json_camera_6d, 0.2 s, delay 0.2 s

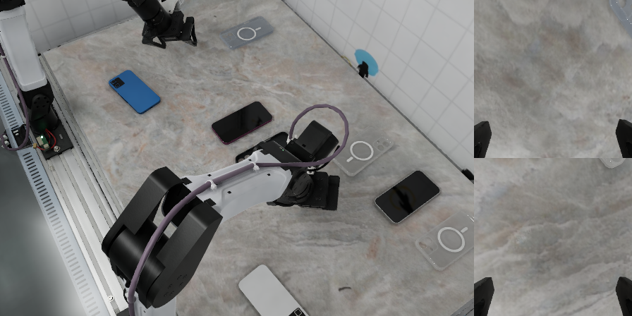R 146 80 853, 35 28 90, 93 3 -37, 91. L -156 -306 1103, 34 30 89, 93 4 -37, 91. Camera 832, 0 -53 -85
{"right": {"position": [0.146, 0.080, 0.853], "rotation": [0.133, -0.959, 0.250, 0.929, 0.033, -0.369], "gripper": 0.091}, "left": {"position": [-0.156, -0.306, 1.103], "rotation": [0.147, -0.953, 0.265, 0.927, 0.039, -0.373], "gripper": 0.091}}

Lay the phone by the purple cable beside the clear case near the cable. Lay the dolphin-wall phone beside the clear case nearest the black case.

{"right": {"position": [0.105, 0.128, 0.801], "rotation": [-0.114, -0.832, 0.543, 0.941, -0.265, -0.209], "gripper": 0.092}, "left": {"position": [-0.208, -0.290, 1.061], "rotation": [-0.116, -0.842, 0.526, 0.936, -0.270, -0.226], "gripper": 0.092}}
